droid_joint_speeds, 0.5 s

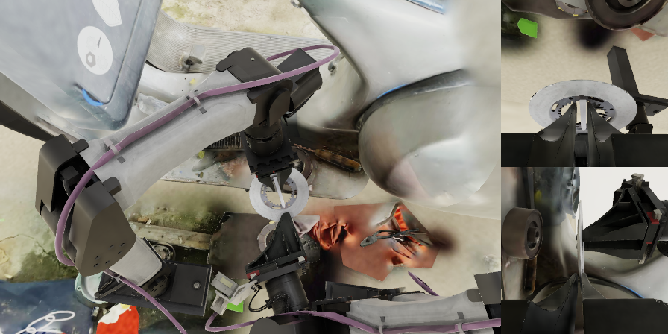R joints 105 71 14 28 79 -64, 121 -16 140, 90 42 -10, 6 9 99, 4. L joints -40 97 84 -76 6 -62, 191 6 141, -6 -9 -99, 38 -92 6, 10. Camera -14 -10 736, 36 10 -93, 13 -99 -6

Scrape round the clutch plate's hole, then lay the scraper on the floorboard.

[0.00, 0.00, 0.00, 0.00, 0.01, 0.00, 1.00, 0.00, 0.00, 0.00, 0.00, 0.00, 0.00, 0.91]
